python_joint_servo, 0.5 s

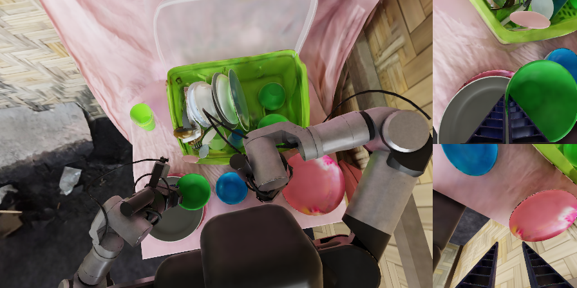R joints -101 -63 77 -133 -112 94 -34, 181 -183 221, -18 -22 -96, 61 -79 6, 40. L joints -7 42 -11 -147 49 91 65, 273 125 124, 34 -41 -85, -48 -85 22, 5. Camera 150 17 1076, 24 -5 -97, -22 -98 0
right.servo_j([-1.766, -1.096, 1.342, -2.321, -1.959, 1.640, -0.587])
right.gripper.move(0.040)
left.servo_j([-0.120, 0.733, -0.195, -2.562, 0.854, 1.592, 1.133])
left.gripper.move(0.005)

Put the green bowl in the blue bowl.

right.servo_j([-1.777, -1.340, 1.386, -2.416, -1.977, 1.639, -0.747])
left.servo_j([-0.300, 0.657, -0.434, -2.581, 0.714, 1.676, 0.944])
left.gripper.move(0.000)
